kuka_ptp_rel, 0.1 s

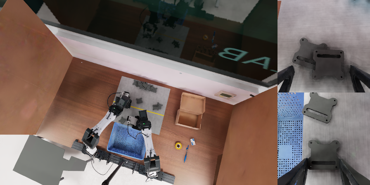R joints 26 109 88 -57 -27 -62, 326 4 142, -3 50 -87, 100 4 -1, 49. L joints -18 111 87 -31 -14 -16, 487 138 143, 59 6 -81, 5 -100 -4, 85. Camera 228 -86 1475, 25 10 -96, 31 -95 -1

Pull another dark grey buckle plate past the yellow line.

R: PTP_REL {A1 -0.14, A2 -0.03, A3 -0.04, A4 -0.05, A5 -0.04, A6 -0.17}
R: GRIP(5.5)
L: PTP_REL {A1 0.05, A2 -0.06, A3 -0.07, A4 0.07, A5 0.10, A6 0.00}
